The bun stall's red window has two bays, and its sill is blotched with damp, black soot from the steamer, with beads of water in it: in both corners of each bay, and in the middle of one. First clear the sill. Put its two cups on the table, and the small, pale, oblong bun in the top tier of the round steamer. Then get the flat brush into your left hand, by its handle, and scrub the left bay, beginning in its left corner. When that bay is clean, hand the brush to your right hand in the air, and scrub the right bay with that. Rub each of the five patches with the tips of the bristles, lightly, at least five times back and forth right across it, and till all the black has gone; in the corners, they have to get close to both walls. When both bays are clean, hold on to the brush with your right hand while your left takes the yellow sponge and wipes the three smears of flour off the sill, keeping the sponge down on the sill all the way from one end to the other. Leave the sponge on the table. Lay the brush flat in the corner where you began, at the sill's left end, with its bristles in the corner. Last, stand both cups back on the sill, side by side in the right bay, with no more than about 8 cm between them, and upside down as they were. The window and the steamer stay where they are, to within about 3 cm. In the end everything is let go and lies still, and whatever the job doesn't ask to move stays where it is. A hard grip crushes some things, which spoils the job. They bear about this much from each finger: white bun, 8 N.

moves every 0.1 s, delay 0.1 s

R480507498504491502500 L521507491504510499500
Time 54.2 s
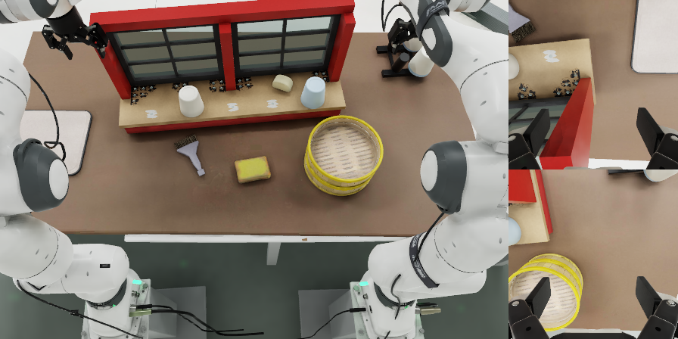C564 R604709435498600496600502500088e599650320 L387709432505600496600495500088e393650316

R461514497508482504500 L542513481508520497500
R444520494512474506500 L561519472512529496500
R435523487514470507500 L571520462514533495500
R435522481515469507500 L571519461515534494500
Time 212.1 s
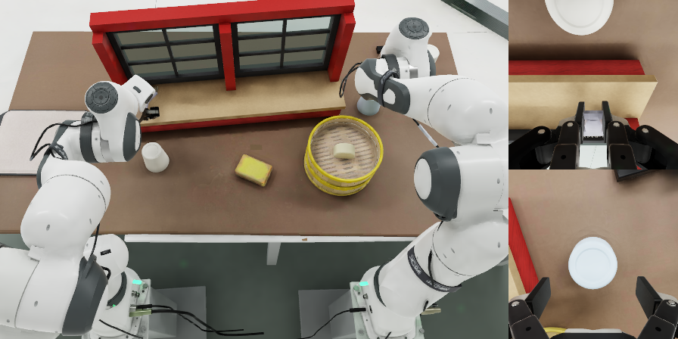C564 R596758441505597522598500481088e596649318 L415750412496590543600500510020e416654273

R499499498 L499499499
L499499499
L499499499
L499499499
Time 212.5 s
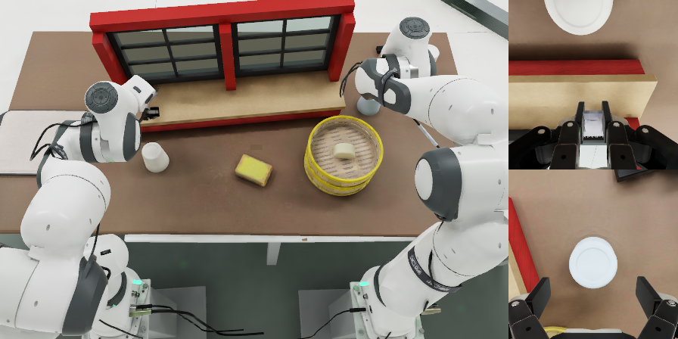C564 R596757441504597522598500481088e596649318 L415750412496590543600500509020e416654273

R500501499 L499499499
L500499498
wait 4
L499499499
L496508503505499501490
L493516508509500502490
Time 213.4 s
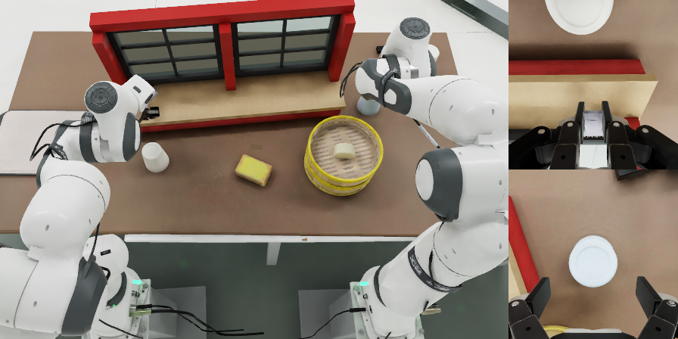C564 R596758441504598522598500481088e596649318 L416749412496590544600500509020e416654273

L490525510512500503490
L491533510511500502490
L494533510508501501490
L496530510505500500490
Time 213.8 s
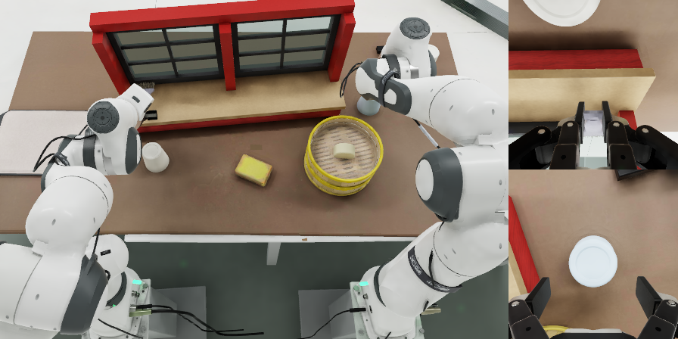C564 R596758441504598522598500481088e596649318 L412753414493583555600501510020e416653275

L496526511504500500490
L496522511503500500490
L498518509
L500514507
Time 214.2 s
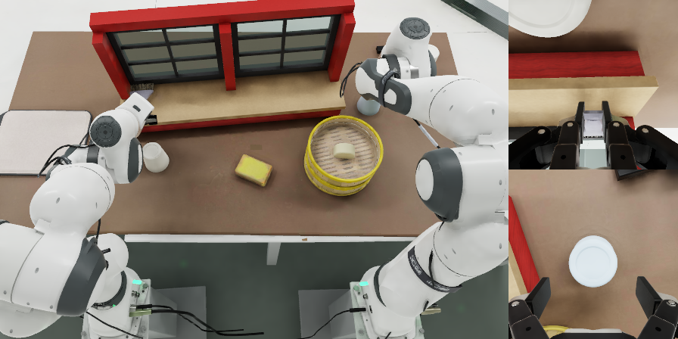C564 R596758441504598522598500481088e596649318 L411758416493580560600502509020e415651282

L502510506
L502508505
L502508505
L502507505
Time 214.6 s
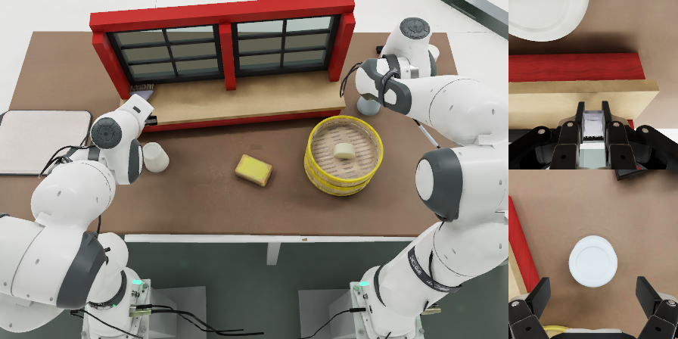C564 R596758441504598522598500481088e596649318 L410760417493579560600502510020e415651284

L502506505
L502503504
L503500504
L502498503
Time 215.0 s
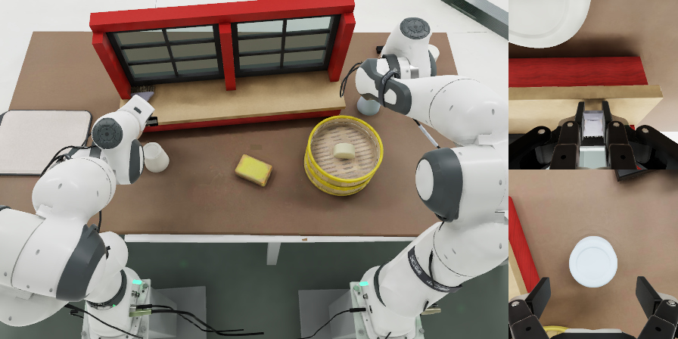C564 R596757441504597522598500481088e596649318 L410762417493580560600501510020e414650287

L501498501
hold
hold
hold
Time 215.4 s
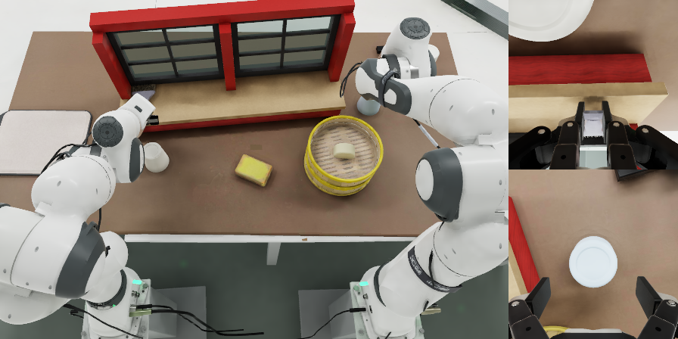C564 R596757441504597522598500481088e596649318 L411761418494580560600501509020e414650288

hold
hold
hold
hold
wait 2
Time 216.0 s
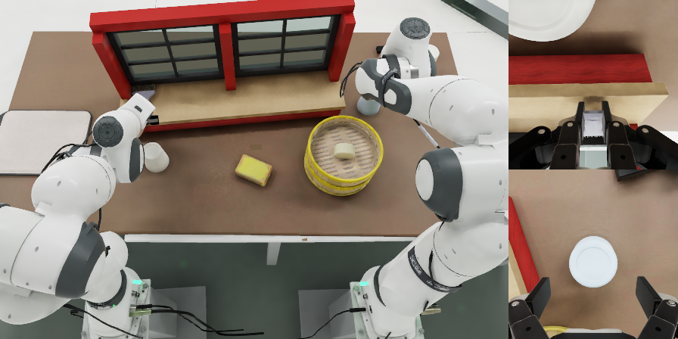C564 R596758441504597522598500481088e596649318 L411761418494580560600501509020e414650288

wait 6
R501512502 L500499499500500500514
R502523505 L500499499500500500510
R502533507 L500499499500500500524
R503540511 L501499499500500500517
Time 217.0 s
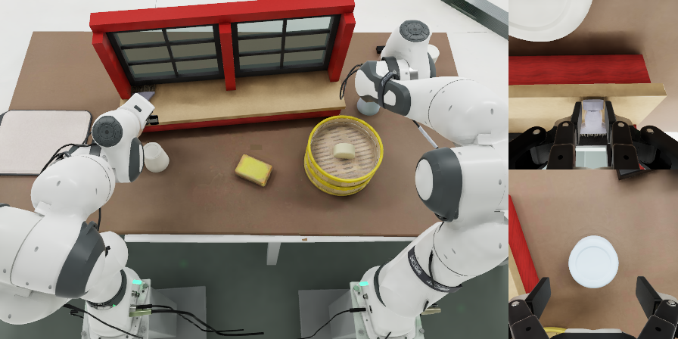C564 R596760441503597523598501482088e596649318 L411761418494580560600501510029e414650288

R505540513 L501499499500500500512
R506537514
R505526512 L502486493
R504516510 L502472488
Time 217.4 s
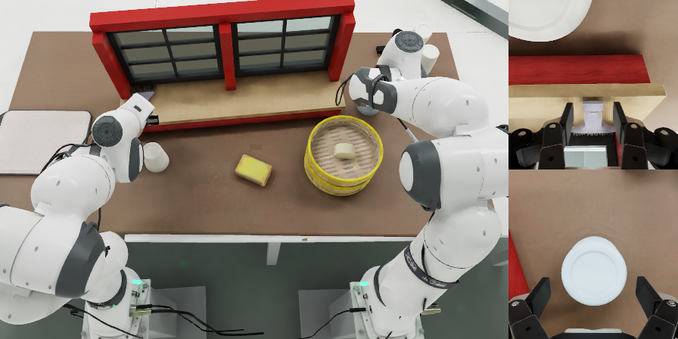C564 R596769442504597523598501482088e591651323 L411761418494580559600501510044e414650287

R502508509 L503461483500502500500
R502503509 L503454479500503501500
R502501509500501501460 L504459474498509502507
R501500509500501501460 L504468471495514503507
